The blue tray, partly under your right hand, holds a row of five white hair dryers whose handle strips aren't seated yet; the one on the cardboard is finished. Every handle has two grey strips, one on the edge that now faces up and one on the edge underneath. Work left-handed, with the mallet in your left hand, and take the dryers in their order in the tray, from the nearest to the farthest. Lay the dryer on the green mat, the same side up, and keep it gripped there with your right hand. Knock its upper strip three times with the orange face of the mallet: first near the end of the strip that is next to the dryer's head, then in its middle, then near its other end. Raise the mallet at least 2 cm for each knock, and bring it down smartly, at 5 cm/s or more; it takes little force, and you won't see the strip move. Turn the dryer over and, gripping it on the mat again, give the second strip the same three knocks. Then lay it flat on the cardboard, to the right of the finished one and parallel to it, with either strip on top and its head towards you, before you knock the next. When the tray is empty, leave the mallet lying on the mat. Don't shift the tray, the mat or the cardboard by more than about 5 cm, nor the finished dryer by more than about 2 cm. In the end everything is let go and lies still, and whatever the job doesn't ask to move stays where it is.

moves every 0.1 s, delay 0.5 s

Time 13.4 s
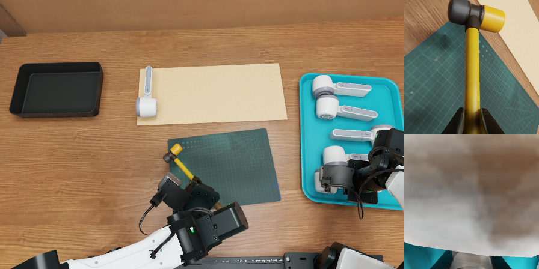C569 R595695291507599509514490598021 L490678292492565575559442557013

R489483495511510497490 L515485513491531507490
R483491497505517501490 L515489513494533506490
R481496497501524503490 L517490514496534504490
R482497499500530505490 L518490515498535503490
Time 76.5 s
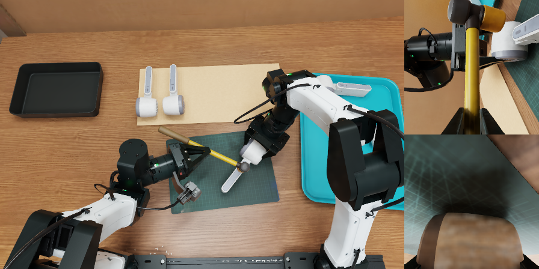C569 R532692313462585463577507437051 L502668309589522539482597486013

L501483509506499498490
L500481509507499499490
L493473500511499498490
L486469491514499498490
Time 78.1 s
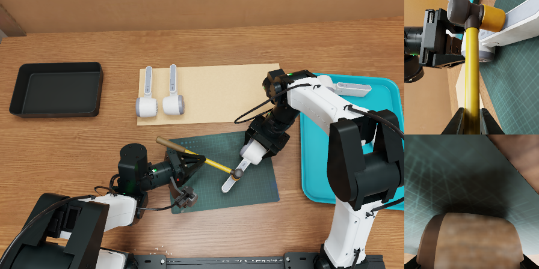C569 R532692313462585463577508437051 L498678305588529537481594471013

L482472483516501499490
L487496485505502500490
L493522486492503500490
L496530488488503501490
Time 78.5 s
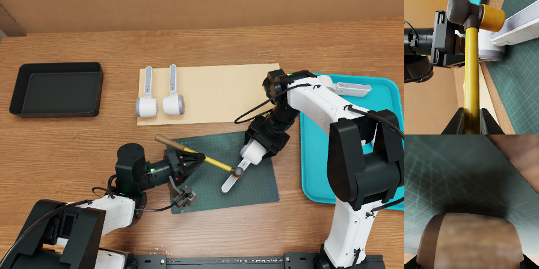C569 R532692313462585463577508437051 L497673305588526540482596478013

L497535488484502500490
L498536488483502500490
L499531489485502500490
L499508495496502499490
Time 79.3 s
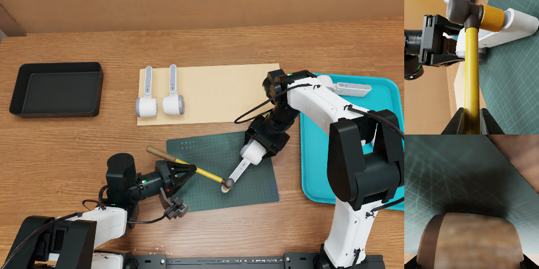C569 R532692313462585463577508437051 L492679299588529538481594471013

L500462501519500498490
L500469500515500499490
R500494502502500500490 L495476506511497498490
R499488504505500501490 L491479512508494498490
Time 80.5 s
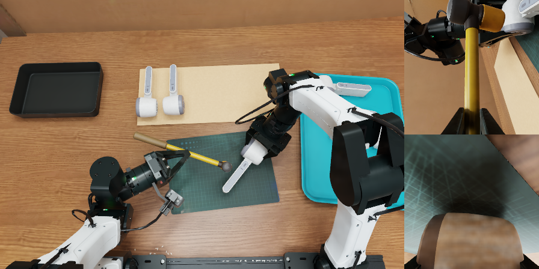C569 R532688314462587468577511438051 L487663305583515554486599495013

R497462504518499495490 L475495538496482495490
R497461505521499494490 L476495535496483495490
R498464505523499493490 L477495533496484496490
R498464503525498491490 L481493528498487497490
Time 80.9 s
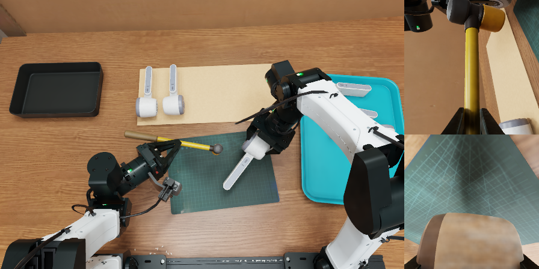C569 R532679314466592481579517441051 L482664313575517564491598484013

R499463503527498490490 L485493521499491498490
R500465504527498490490 L490495514500494498490
R501468503527499489490 L492495512501496498490
R502470504527499489490 L493494511501496499490
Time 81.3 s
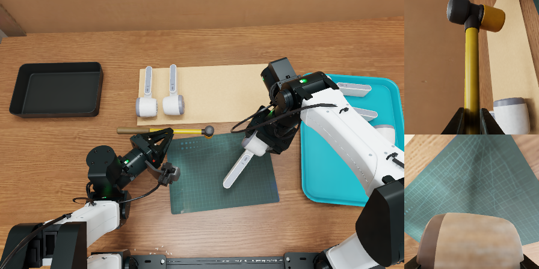C569 R531672314474597497582520447051 L477665322565519574498597477013

R503470504528499489490 L493494510501497499490
R504471504528500489490 L494493509502497499490
R505472504528500489490 L497496506
R505473505528500489490 L499499502
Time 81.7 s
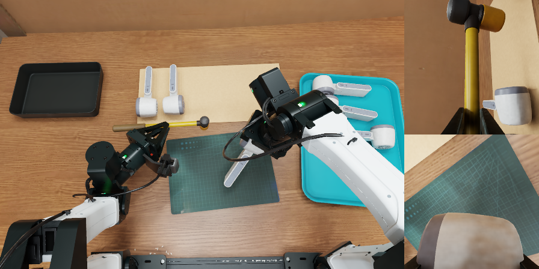C569 R529665313484597519587523456051 L475665324561520577500597475013

R505475505528500489490
R505476505529500489490
R506477505529500489490
R507478504529501489490
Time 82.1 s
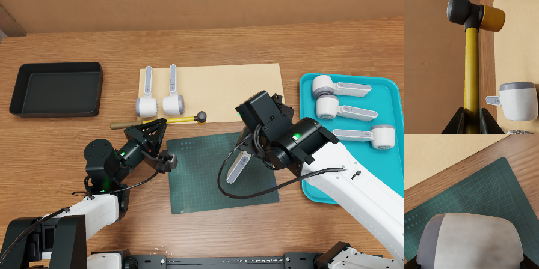C569 R528662312493591542591523466051 L473664326559518579501597476013

R507478504529500488490
R507479503529500487490
R507479503528500487490
R507480502528500486490
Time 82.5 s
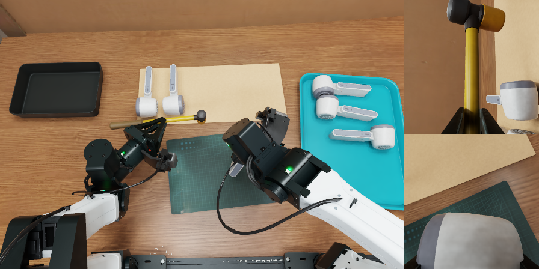C569 R527662311500578563594521474051 L473664327559518579502597476013

R507481501527501486490
R508483500527501484490
R508486499526501483490
R508495498524502480490
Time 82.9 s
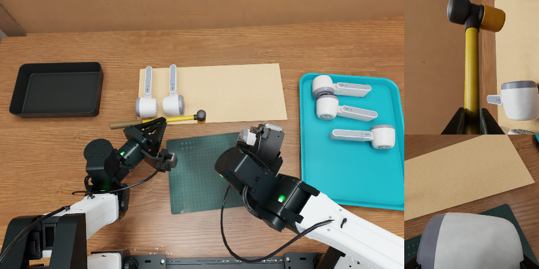C569 R527663311504558581597518482051 L473664327559518579502597477013

R508501496520502478490
R508502496511503478490
R507503497505503479490
R502498500504502488490
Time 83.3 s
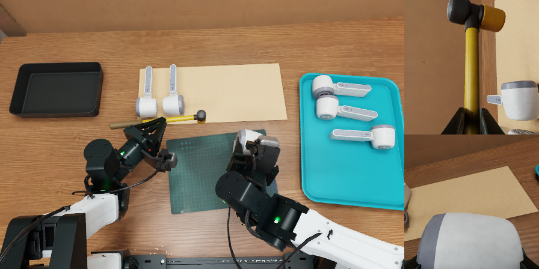C569 R526661312505531595598519489051 L473664327559518579502597477013

R499499501503501493490
R497501500502501494490
R496500500503500497490
R496499501503500498490
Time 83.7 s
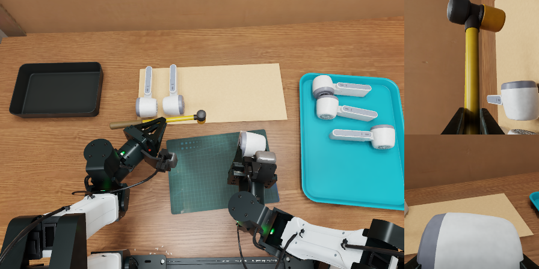C569 R528664311509513599599506490051 L473664327559518579502597477013

R497497501502500498490
R496496501
R496496501
R496496501
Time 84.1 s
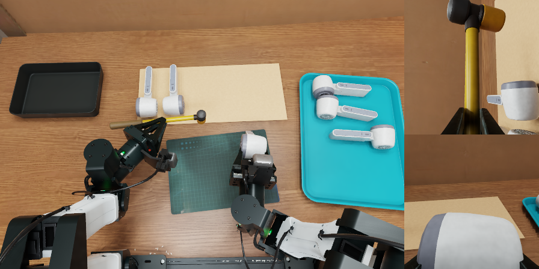C569 R528666311510510599599501490051 L473664327559518579502597477013

R496496501
R496496501
R497496501
R497496501
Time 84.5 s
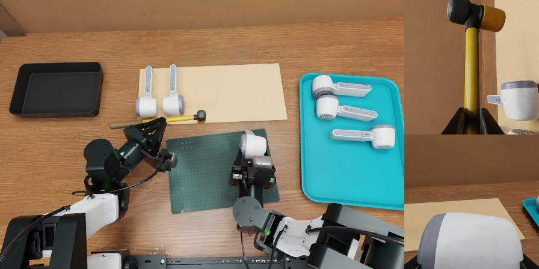C569 R528666311510508599599501490051 L473664327559518579502597477013

R497496501
R497496501
R497496501
R498496501
R498497501
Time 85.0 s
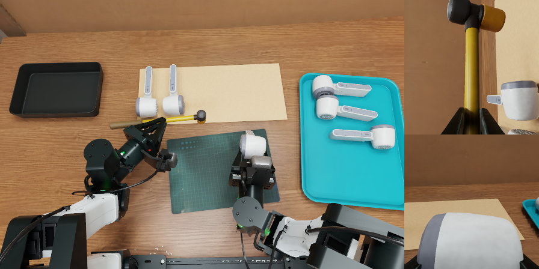C569 R528666311510508599600499490051 L473664327559518579502597477013

R499497500
R499498500
hold
hold
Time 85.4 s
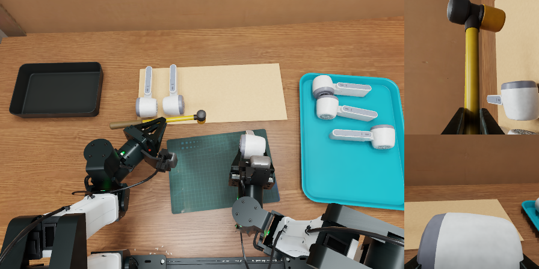C569 R528666311510508599599498490051 L473664327559518579502597477013

hold
hold
hold
hold
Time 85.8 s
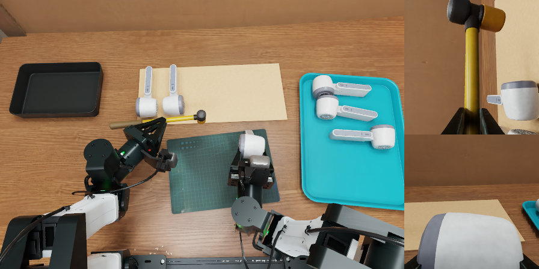C569 R528666311510508599599499490051 L473664327559518579502597477013

hold
hold
hold
R500499500500500500508
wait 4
R500504500
R500507500
R499511493496500500500 L507501497500503500490
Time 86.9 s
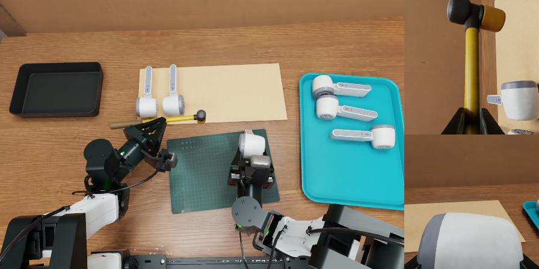C569 R527665311510508599599500490051 L473664327559518579502597477013

R499517485490500499500 L514503493500505500490
R499518476486500504500 L525505487500509500490
R502521471485502509500 L534507481499512500490
R503526470484504514500 L537511476497513500490
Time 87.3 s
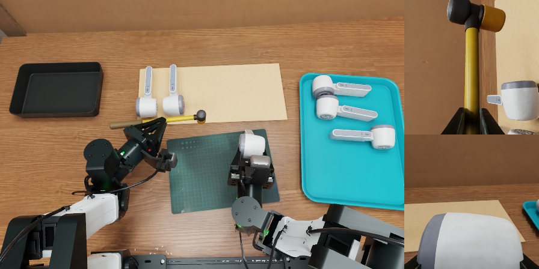C569 R527665311510507599599501490051 L473664327559518579502597477013

R501531470482505518500 L537514474497513500490
R498525480487505519500 L526514479497509500490
R495532481483505519500 L525515479496509500490
R495540479479503515500 L527515478496509500490
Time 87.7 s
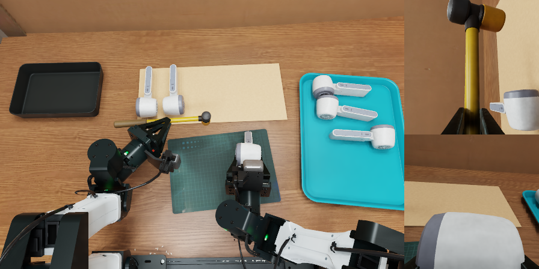C569 R526671304510524597599486493051 L479663325564516575500598479013

R494539481480501511500 L522513480496507500490
R495541482479500509500 L519514481495506501490
R496540484479500506500 L517513483495505500490
R497539484479499503500 L518513483496506500490
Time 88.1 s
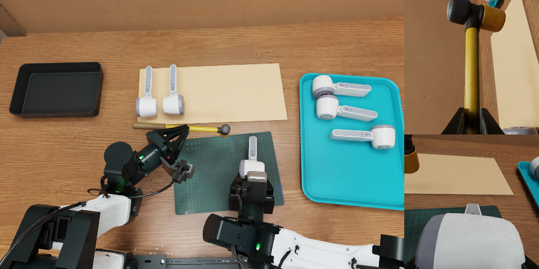C569 R529676296513535593599492489051 L489664320573515567497598480013

R498536485481498502500 L514513485495505500490
R499527489485499501500 L510512487495503501490
R501521492489499499500 L509510488496503500490
R502519493490499499500 L508510489496502500490
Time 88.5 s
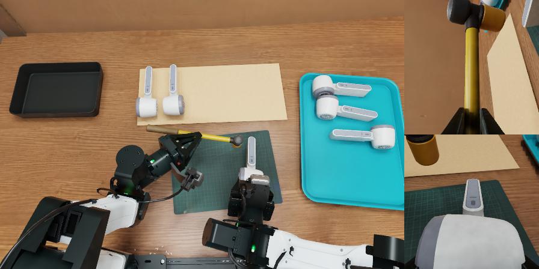C569 R528683293511548587599500488051 L497665316579515560495598481013

R501518493491499499500 L507510489496502500490
R501518493491499499500 L507510490495502500490
R501518493491499498500 L506509490495502500490
R501515494492499499500 L506509491496502500490
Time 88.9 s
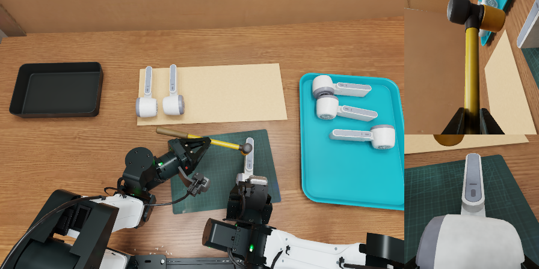C569 R527687291509555583599502488051 L502666313582515555494598481013

R501510496495499500500 L503507492496501500490
R502506498 L501507494496500500490
R502504498 L500506495496500500490
R503503498 L500506495496500500490
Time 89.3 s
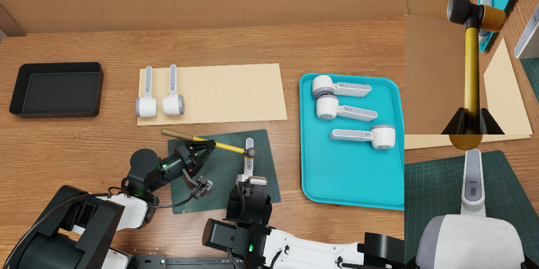C569 R527689290509558581599500489051 L505668311584516552493598481013

R503502499 L500506495496500500490
R504502499 L500506495496500500490
R503501500 L500506495496500500490
R503500500 L499506495497499501490
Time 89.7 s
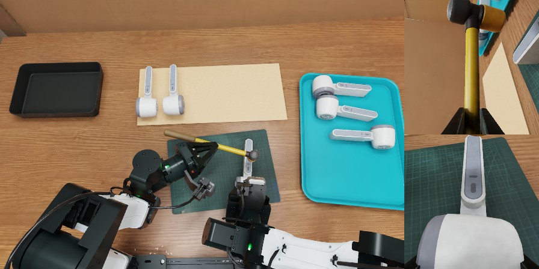C569 R526691289508562578599501489051 L506668311584516551493598481013

R503500500 L499505496
R503500500 L499502498
R502499500
L500498500
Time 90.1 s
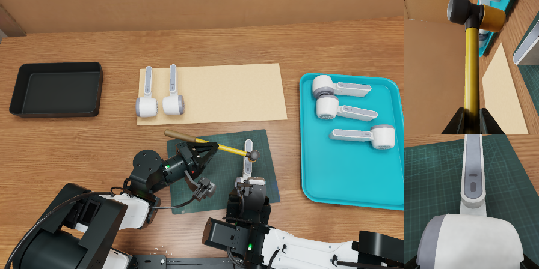C569 R526692289507562578599501490051 L506668310584516551494598480013

L500498500
L500498500
L500498500
L500498500
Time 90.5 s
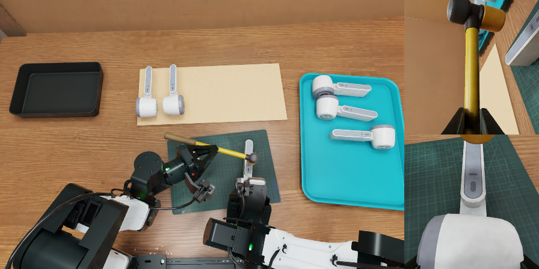C569 R527692289508563577599500490051 L506670309584518551493597477013

hold
hold
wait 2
R500500501500500500490 L500498498
R500501500 L500496496500501499490
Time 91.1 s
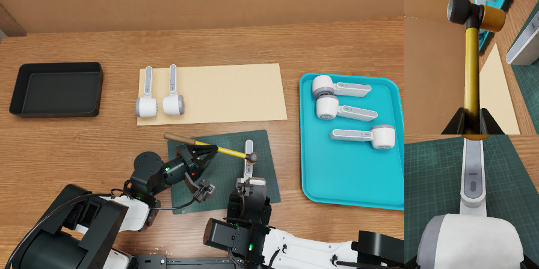C569 R527692289508563577599500490051 L506669310584518552493597478013

L499509496496501500490
L500526496491501502490
L499539494487501504490
L498545492485501505490
L500515497495501501490
L502486501504501498490
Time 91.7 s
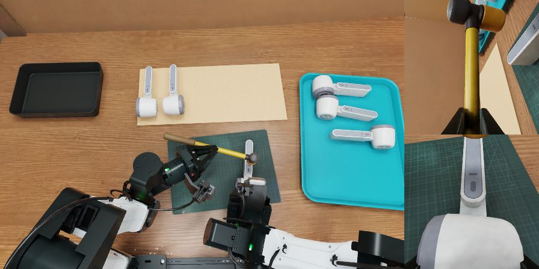C569 R527692289508563577599500490051 L505669309584518552493597478013

L503476513508501497490
L504469525511501496490
L506471532510501497490
L505491527504501499490
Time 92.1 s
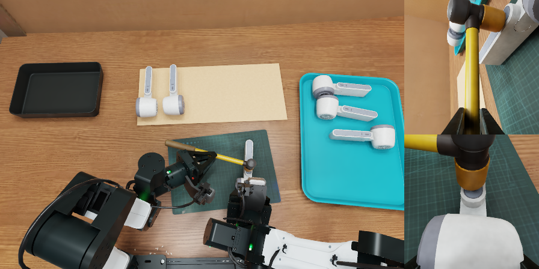C569 R527692289508563577599501490051 L505679308583527549490594466013

L503513518497501501490
L501532508491502503490
L500540503489502504490
L501509506498502501490
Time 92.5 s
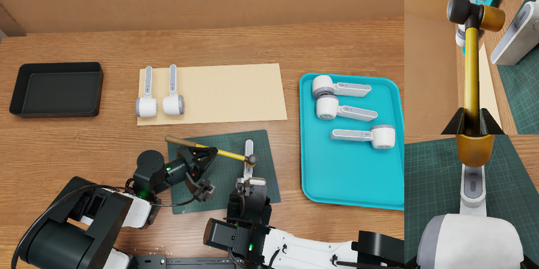C569 R527692289508563577599501490051 L506673312583522551492596472013

L502483509507502499490
L503474520510501498490
L505466531513501497490
L505465537512501497490
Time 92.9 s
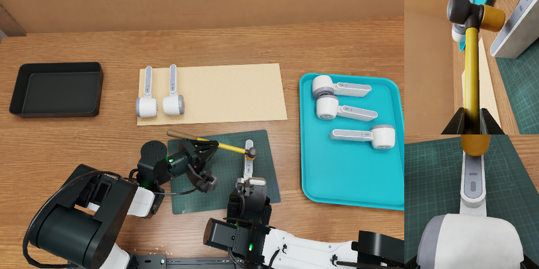C569 R527692289508563577599501490051 L506680314583528549490593464013

L503488528505501499490
L502511517499502501490
L501530508493502502490
L500541502490502503490
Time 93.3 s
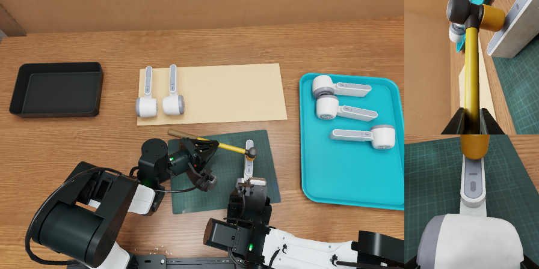C569 R527692289508563577599501489051 L507676318583525549491594468013

L500511505498502501490
L501483508506502498490
L500468509511500498490
L497454509515499496490
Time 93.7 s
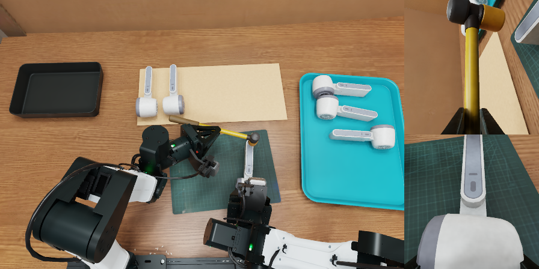C569 R527692289508563577599501489051 L508677323583526550490594468013

L496454509514499496490
L482465508510495498490
L469474507506491499490
L468482505504490500490
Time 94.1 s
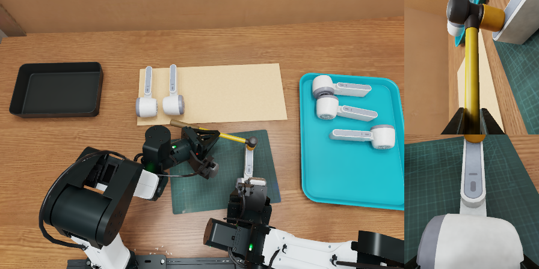C569 R527692289508563578599501489051 L508678324583526549490594466013

L465487504503489500490
L461491504501488500490
L457493505500486501490
L457491505501486501490
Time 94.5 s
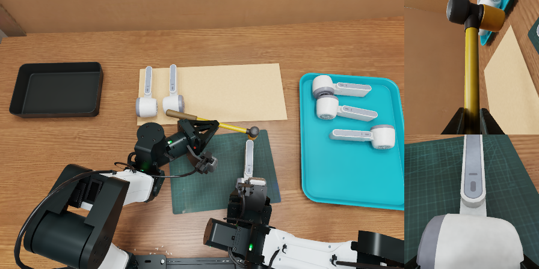C569 R527692289508563578599501489051 L503665326582517555495597477013

L456490505501486500490
L457491505501486500490
L457491504500486500490
L456491504500486501490
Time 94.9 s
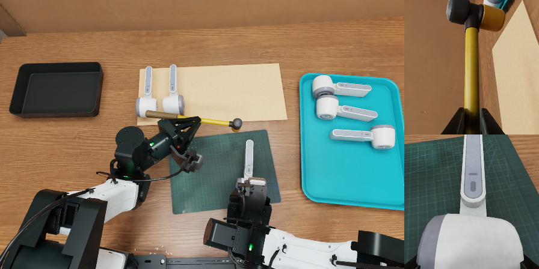C569 R527692289508563578599500490051 L491662326574517565498597478013

L457491504500486501490
R498497501500500502490 L457491504500486501490
R496493501501500504490 L456492503500486501490
R495491501501500505490 L457491504501487501490
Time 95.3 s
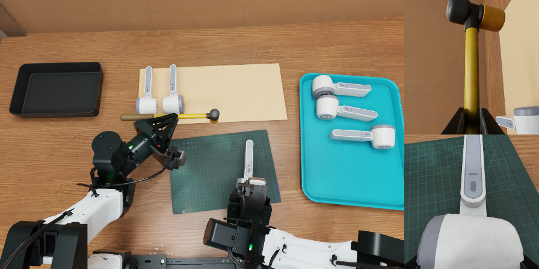C569 R527692289508563578599500490051 L478658327563517576501597478013

R493485502502500508490 L458491504501487501490
R491480502503501511490 L462491504501488501490
R489477503503501512490 L467489504502490501490
R489476505505502512490 L471488505502492502490
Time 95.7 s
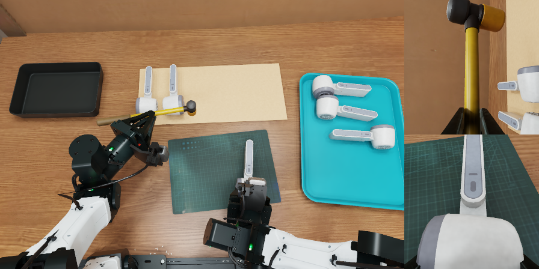C569 R527692289508563578599500490051 L463656328550518584505597476013

R490476507506502511490 L478489505502494502490
R491475507507502511490 L481486507503495502490
R492474507507502511490 L482484508504495502490
R492474507507503511490 L482483508504495502490
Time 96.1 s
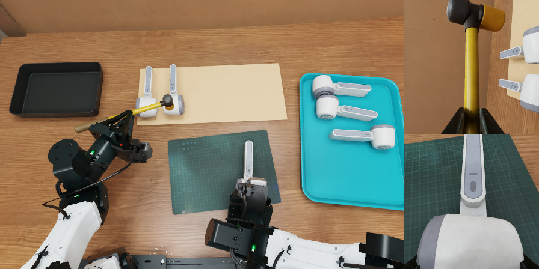C569 R526691288505565576600504491051 L451655328539519590509597476013

R492474508507503510490 L483482508504496502490
R492475507507503510490 L483482508504496502490
R492474507507503511490 L484482509504496503490
R492474508507503511490 L484482508504496503490
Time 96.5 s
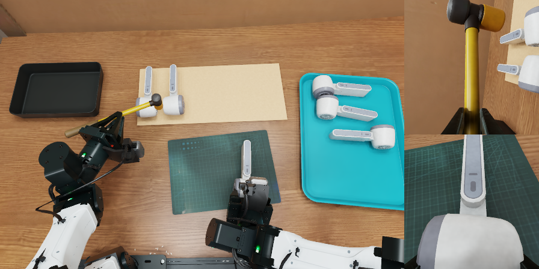C569 R525689288501565576599509491051 L446656327533521592511596474013

R493476507507503510490 L486482508505497503490
R494478507506503508490 L488483508505498503490
R495480507506503507490 L491484508505498503490
R495481507506503507490 L492484508505499503490
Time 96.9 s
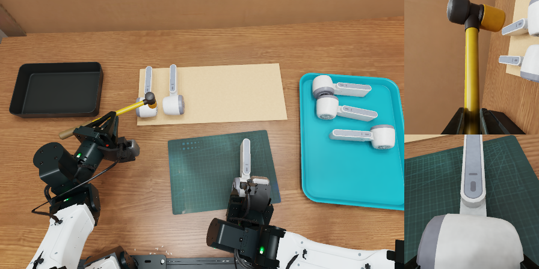C569 R524687288498564577599513492051 L443655327530522593512596474013

R495480507506503507490 L493484508505499503490
R495480507506503507490 L493484508505499503490
R495483506506503506490 L494487507504499502490
R496487506505503504490 L496494504
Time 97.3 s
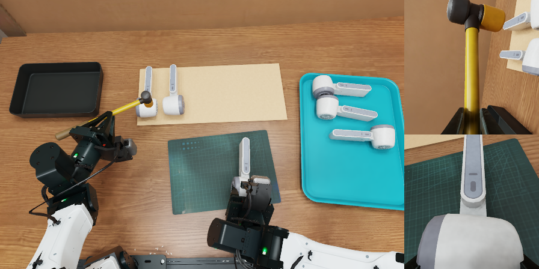C569 R524685288497563577599515492051 L442655327528522593512596474013

R496490505504502503490 L498499502
R496492503503502503490 L499502501
R497495502502501503490
R497497501
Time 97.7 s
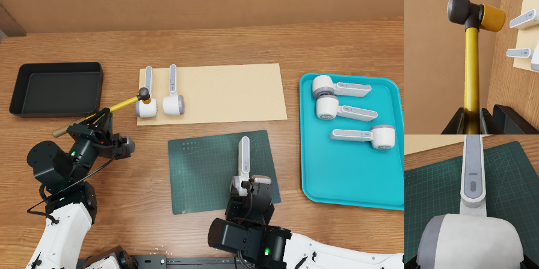C569 R523683288495562579598518492051 L440651329527518594510597478013

R498499500
hold
hold
R495497508499502501490
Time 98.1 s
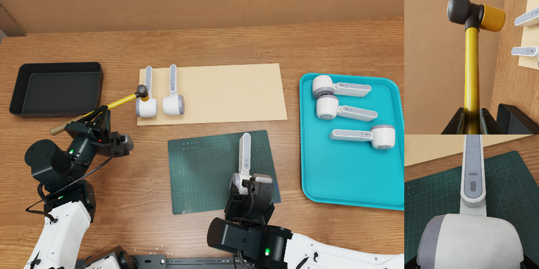C569 R523681290496559581597520490051 L440651329527518594510597478013

R492494516499504501490
R484493525499504500490
R481497528497502498490
R477502529496498495490
R475504529494495494490
